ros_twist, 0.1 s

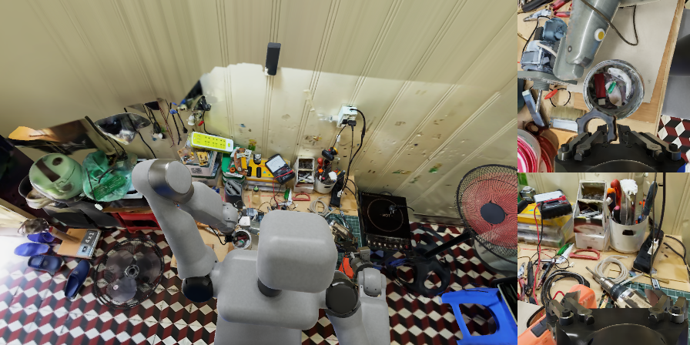R 290 -320 171, 76 23 -60, 27 -96 -3, 88. L 221 174 176, 1 0 -100, -98 -18 -1, 14. Camera -97 41 1416, 47 2 -88, 9 -100 2

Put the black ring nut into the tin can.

right_twist: {linear: {x: 0.000, y: 0.000, z: 0.000}, angular: {x: 0.00, y: 0.00, z: 0.00}}
right_gripper: {position: 0.088}
left_twist: {linear: {x: -0.025, y: -0.097, z: 0.001}, angular: {x: -0.04, y: 0.04, z: -0.78}}
left_gripper: {position: 0.000}
